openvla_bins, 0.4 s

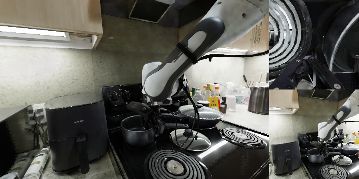R 80 224 532, 1 98 20, -63 -15 76, 53. Camera 365, -5 -99 -15

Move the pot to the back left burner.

125 73 120 128 128 128 153
